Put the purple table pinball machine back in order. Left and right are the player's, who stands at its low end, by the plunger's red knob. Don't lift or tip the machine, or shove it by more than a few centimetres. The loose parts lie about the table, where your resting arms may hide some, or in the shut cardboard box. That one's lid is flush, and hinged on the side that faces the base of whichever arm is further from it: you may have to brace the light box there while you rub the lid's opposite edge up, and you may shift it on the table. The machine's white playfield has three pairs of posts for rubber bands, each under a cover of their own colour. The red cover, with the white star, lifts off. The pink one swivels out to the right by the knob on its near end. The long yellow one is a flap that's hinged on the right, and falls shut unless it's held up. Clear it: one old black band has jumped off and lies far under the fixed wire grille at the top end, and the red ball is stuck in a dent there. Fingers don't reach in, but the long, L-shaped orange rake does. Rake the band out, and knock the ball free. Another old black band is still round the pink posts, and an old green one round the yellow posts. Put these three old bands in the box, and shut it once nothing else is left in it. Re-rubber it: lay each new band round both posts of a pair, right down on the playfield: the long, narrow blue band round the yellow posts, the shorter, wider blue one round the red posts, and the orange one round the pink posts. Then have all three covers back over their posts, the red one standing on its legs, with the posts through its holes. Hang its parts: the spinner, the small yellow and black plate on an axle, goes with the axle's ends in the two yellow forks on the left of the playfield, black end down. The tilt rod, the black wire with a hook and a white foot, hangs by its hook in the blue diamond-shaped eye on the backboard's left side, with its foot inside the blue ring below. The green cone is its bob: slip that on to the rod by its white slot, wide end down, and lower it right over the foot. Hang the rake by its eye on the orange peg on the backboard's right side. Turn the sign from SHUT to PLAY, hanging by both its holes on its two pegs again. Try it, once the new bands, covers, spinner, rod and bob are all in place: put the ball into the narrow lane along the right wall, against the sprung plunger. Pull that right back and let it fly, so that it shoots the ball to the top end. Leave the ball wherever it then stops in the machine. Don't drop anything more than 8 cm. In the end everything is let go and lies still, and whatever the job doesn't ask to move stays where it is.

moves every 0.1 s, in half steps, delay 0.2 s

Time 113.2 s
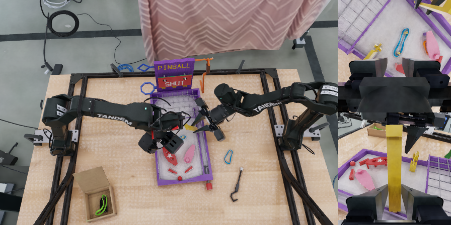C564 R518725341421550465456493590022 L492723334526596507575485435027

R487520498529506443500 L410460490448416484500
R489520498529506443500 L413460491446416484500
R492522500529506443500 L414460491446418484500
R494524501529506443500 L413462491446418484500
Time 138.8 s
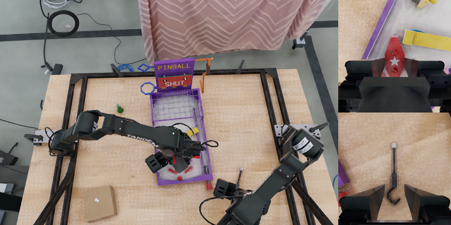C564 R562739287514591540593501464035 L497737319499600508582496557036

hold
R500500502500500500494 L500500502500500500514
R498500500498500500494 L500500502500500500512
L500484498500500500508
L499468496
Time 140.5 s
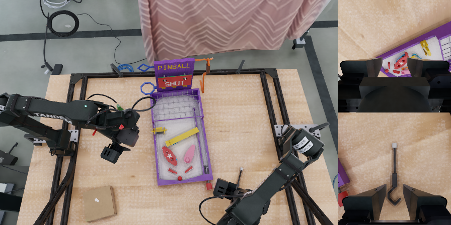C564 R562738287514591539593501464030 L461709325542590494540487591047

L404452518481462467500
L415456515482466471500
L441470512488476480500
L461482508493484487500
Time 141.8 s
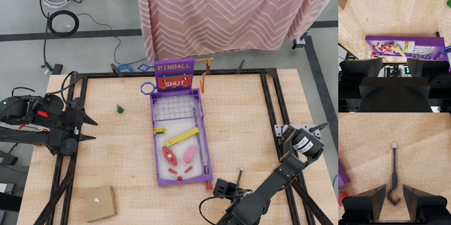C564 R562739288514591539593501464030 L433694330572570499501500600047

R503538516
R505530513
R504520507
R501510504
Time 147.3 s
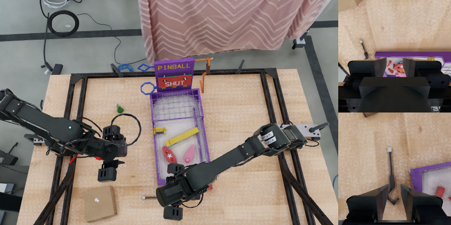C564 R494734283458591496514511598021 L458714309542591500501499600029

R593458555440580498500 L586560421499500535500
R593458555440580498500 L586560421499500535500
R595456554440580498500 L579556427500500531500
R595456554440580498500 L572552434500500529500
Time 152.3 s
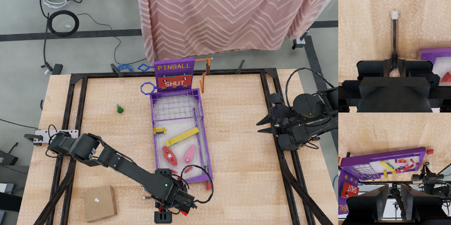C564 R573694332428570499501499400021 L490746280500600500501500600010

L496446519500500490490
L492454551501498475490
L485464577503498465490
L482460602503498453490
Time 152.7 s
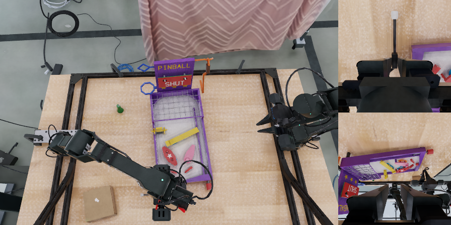C564 R573694332428570499501499400021 L489737284504600500501500600010

L478454613502498449490
L477450619503496446490
L475450617503496446490
L477448617503496444490
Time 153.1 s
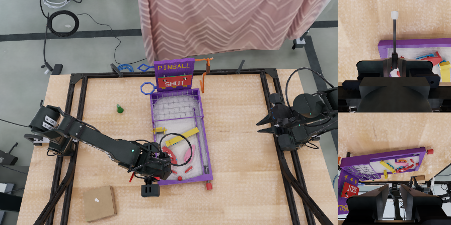C564 R573694332428570499501499400021 L486728304535593502499499600011

L475448617503498444490
L475446615505498444490
L475446615505498446490
L475446615503498446490
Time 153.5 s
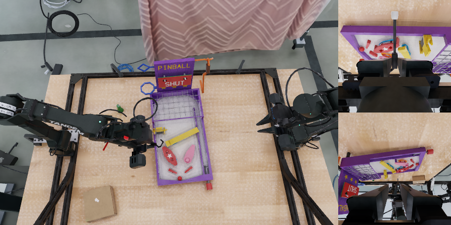C564 R573694332428570499501499400021 L481718328568573505496498600011

L475444615503498446490
L472444614505500446490
L472442614505500446490
L473446608504498448490
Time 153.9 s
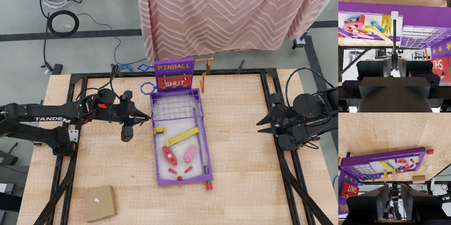C564 R573694332428570499501499400021 L476707351590543507493498600011

L476450601504500450490
L490462584503500463490
L508474570503498473490
L523488542502500487490
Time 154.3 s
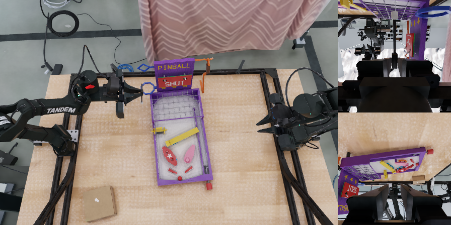C564 R573694332428570499501499400021 L471697373599509509491499600011

L528496527
L519498512
L505500503
hold
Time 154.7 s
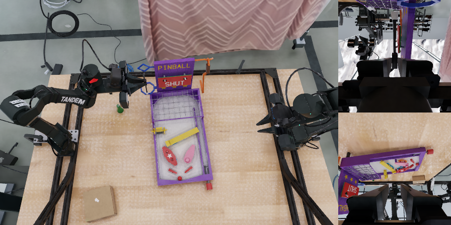C564 R573694332428570499501499400021 L475695381600501509491500600011

hold
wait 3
L499498516500498498490
L496500531
L493506538500496498490
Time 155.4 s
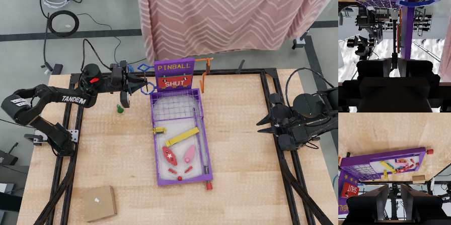C564 R573694332428570499501499400021 L475695382600501509491499600011

L495514534500496500490
L496522521
L500522508
L500514502
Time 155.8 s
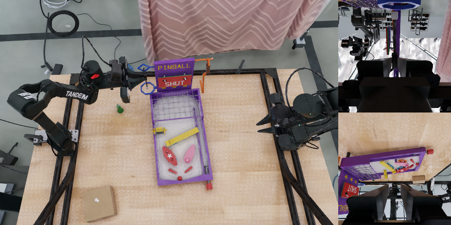C564 R573694332428570499501499400021 L474697388599500512488500599011

L500506500
hold
hold
hold
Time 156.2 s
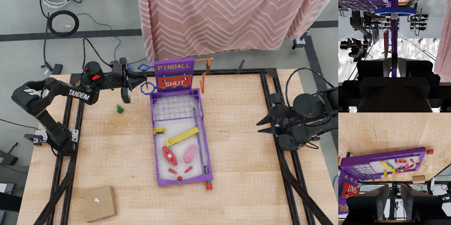C564 R573694332428570499501499400021 L474699389599500512488500599011

hold
L500500500500500500522
L500502498498500500522
L500500500500500500518
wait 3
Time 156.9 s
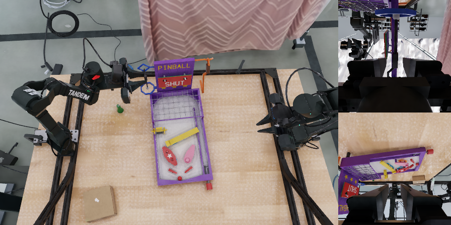C564 R573694332428570499501499400021 L474700389599500512488500599031

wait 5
L481500498
L460502494
L443508489502502510500
L438512486506504517500
L456522484516508538500
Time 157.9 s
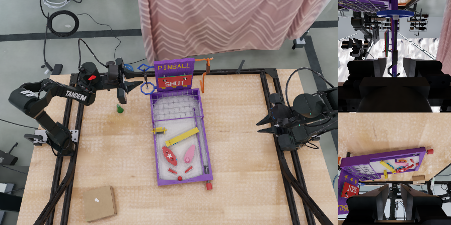C564 R573694332428570499501499400021 L469699388599500512488499599031

L474530483523510552500
L481536479528514568500
L480540480529514574500
L478540480530514578500
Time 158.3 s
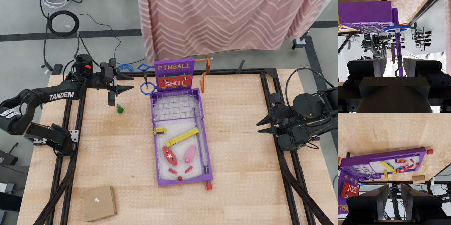C564 R573694332428570499501499400021 L461704385596528507497486599031

L478542480532516579500
L476540482532516579500
L476540482532516577500
L474540483532514577500
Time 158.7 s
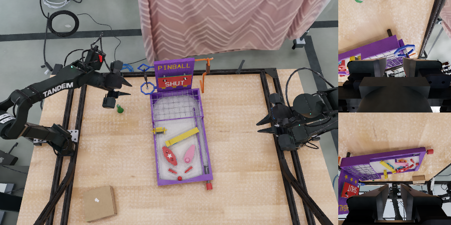C564 R573694332428570499501499400021 L457712381569572508521469593031

L474538483532514579500
L472536483532514579500
L474536485532516579500
L474536483530516580500
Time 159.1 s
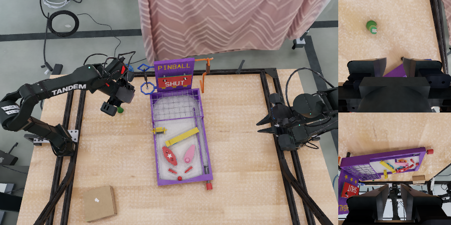C564 R573694332428570499501499400021 L452720377524595522549469581031

L474534483530514578500
L476530484529514572500
L479526486528514568500
L486518491520510547500
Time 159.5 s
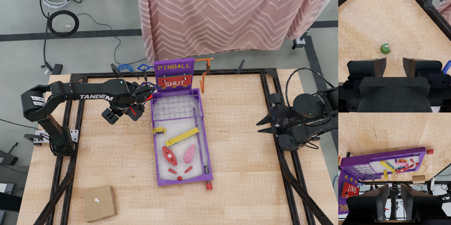C564 R573694332428570499501499400021 L447727373477588542571486569031

L491512494512506530500
L496504499505502513500
hold
hold
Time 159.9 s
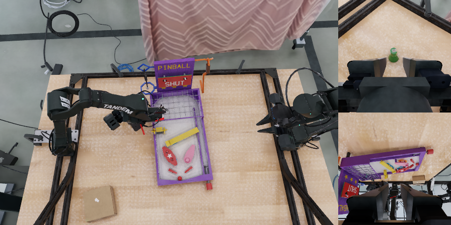C564 R573694332428570499501499400021 L445731371457573553577499564031

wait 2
L494510509500500500505
L487522517500500500505
L479532525
L475538528
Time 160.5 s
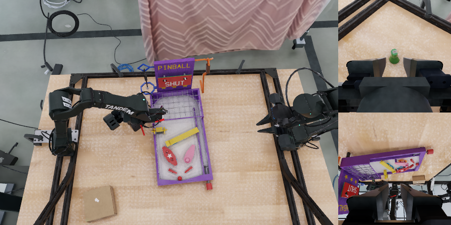C564 R573694332428570499501499400021 L444732372455571554577501563034

L480530522
L489520515
L495508505
L496504501
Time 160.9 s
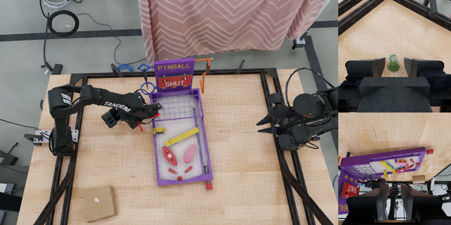C564 R573694332428570499501499400021 L440738377455571554577500563035

hold
hold
L500500500500500502494
L500500500500500502494
L502500500502500500488
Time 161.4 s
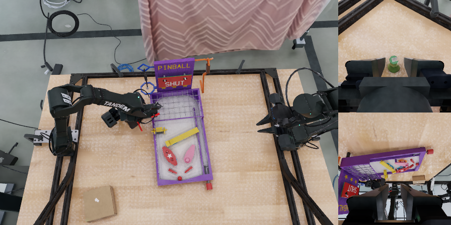C564 R573694332428570499501499400021 L439739378455571554577500563035

L500500500500500500488
L500500500500500500488
L500500500500500500488
L500500500500500500490
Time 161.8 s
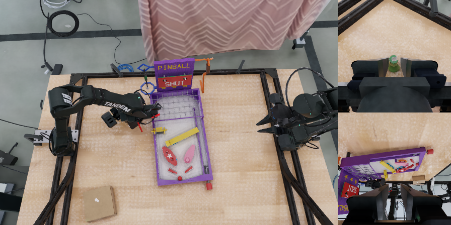C564 R573694332428570499501499400021 L440739377455571555578501563022

L500500500500500500491
L500500500500500500494
L500500500500500500494
L500500500500500500504
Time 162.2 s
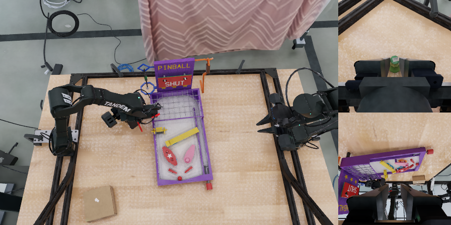C564 R573694332428570499501499400021 L439739378455571554578501563016

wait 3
L502484498
L503468495
L514454481
L526448466
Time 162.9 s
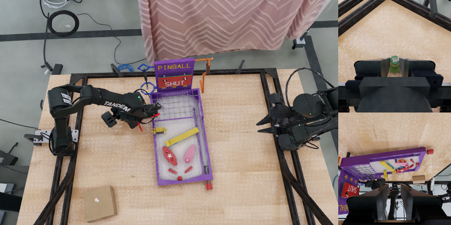C564 R573694332428570499501499400021 L440737377455571554578501563016

L537448472500514500500
L540454488502528500500
L548452507502554502500
L561446518504572501500
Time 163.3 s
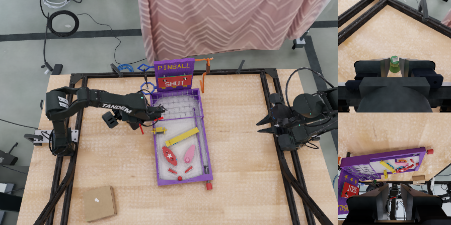C564 R573694332428570499501499400021 L445727372458571557581501559016

L570442524504584501500
L570440524504586501500
L568440523504584501500
L568442521506582501500
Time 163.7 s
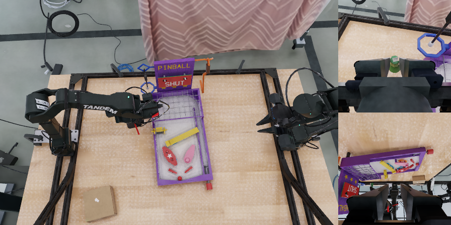C564 R573694332428570499501499400021 L458717376491570571599500512016

L555460521504564501500
L544476526504548501500
L528498527502524500500
L516510527500508500500
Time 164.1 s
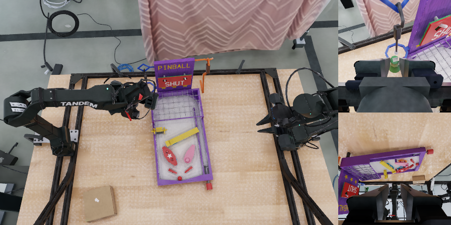C564 R573694332428570499501499400021 L470707380527568568593501462016

L508510517
L503504505
hold
hold
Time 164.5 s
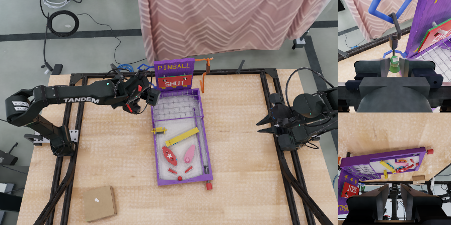C564 R573694332428570499501499400021 L473708385531569566590501456016

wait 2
L504500509
L508498519
L507498525502500500500
L509498525504500497500
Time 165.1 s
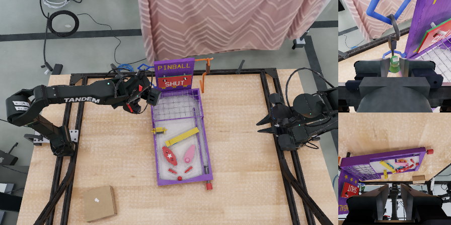C564 R573694332428570499501499400021 L473708385531569566590501456016

L508500519505500497500
L507500513505500497500
L502502508
L501500504
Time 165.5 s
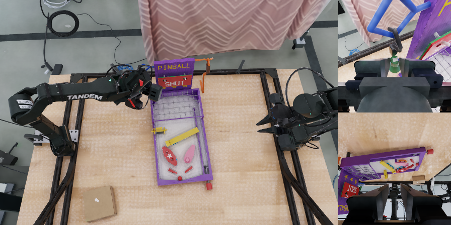C564 R573694332428570499501499400021 L475708390533566567590500456016

hold
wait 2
L498504502
L498512502
L500518498496500503500
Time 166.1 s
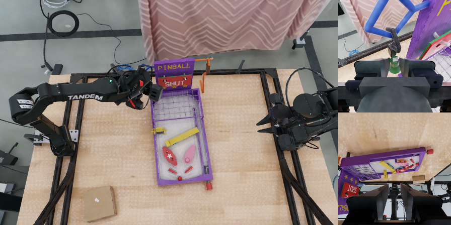C564 R573694332428570499501499400021 L475708390533566567590500455016

L498518498495500503500
L498518498493498504500
L499520496493500504500
L497524496493500504500
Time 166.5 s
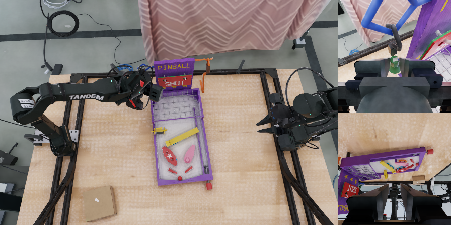C564 R573694332428570499501499400021 L475710390533567567590501456016

L498528498495500503500
L498526498495500503500
L498520498
L497516496
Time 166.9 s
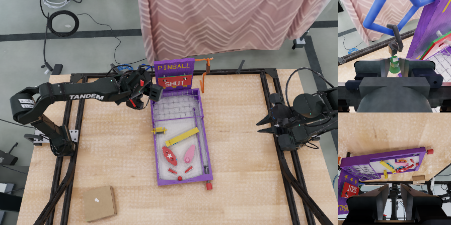C564 R573694332428570499501499400021 L475710390533567566590499456016

L495516497
L495516497
L498516498
L498516498
L495516497
L497514496
L498514498
L498516498
L498516498
L496514499
L497510496499502504500
L496504499501502504500
L496498501503504504500
L496492503504504501500
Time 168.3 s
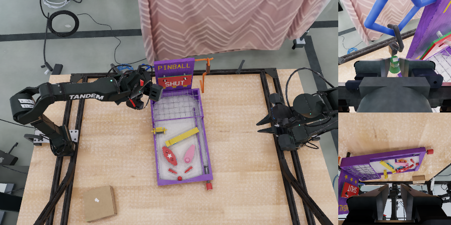C564 R573694332428570499501499400021 L475710390533567566590498456016

L496492503506504501500
L496488503506504501500
L500488502506508499500
L500490502504514499500
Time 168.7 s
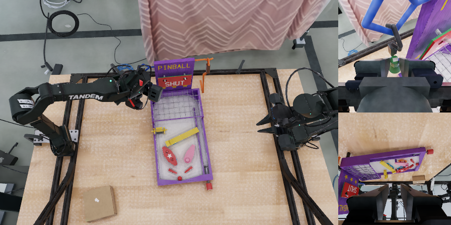C564 R573694332428570499501499400021 L475710390535567566588501453016

L500496502504516499500
L502496502504516499500
L504500499502518500500
L504500499502520500500
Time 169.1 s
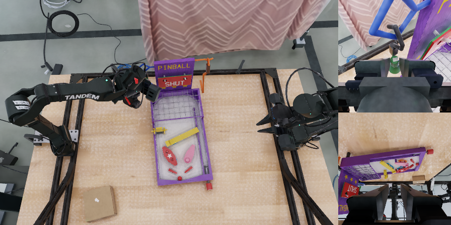C564 R573694332428570499501499400021 L475708391540564565584502446016

L502500500502518500500
L502500500502518500500
L502500500502514500500
L504500497502512500500
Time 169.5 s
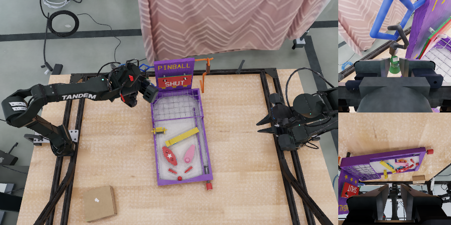C564 R573694332428570499501499400021 L476708391548563560577503436016

L504500497500506498500
hold
hold
hold
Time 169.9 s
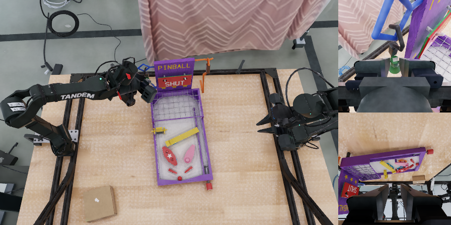C564 R573694332428570499501499400021 L476708391553563558572503431016

hold
L499502496
L498502492
L498500488
L497500486
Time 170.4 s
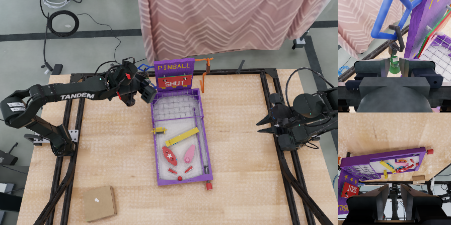C564 R573694332428570499501499400021 L476708391553563557572503431016

L497500484
L497500484
L497500486
L497500484
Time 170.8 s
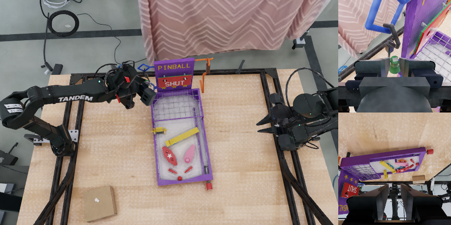C564 R573694332428570499501499400021 L475708388553563557572503431016

L496500480
L495502476
L495500475
L495500476
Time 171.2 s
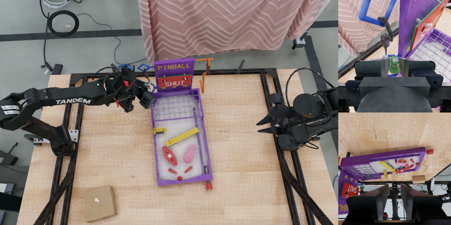C564 R573694332428570499501499400021 L475708384553563557572503431016

L497500486
hold
hold
hold
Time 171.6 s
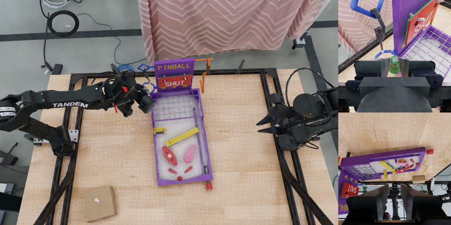C564 R573694332428570499501499400021 L474708380553563557572503431016

hold
L493500485
L485502468
L481516447498510502500
L480526433496518503500
L478544413495528505500
